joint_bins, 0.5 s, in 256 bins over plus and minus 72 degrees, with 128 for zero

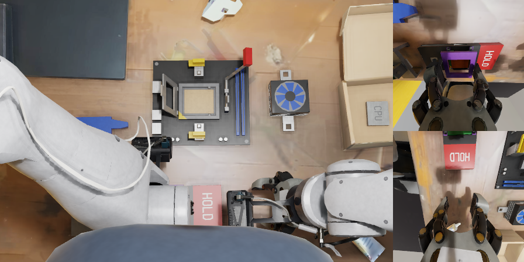R joints 22 -47 -62 -124 -32 -4 20, 227 -125 73, -4 41 -91, 100 9 0, 54. L joints -18 -91 52 -116 -113 30 29, 213 54 58, 7 1 -100, 8 -100 0, 68. Camera 197 -6 1036, 16 1 -99, 6 -100 0

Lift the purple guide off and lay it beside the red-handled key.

124 121 134 128 134 133 132 113 105 146 141 132 169 127 80 122
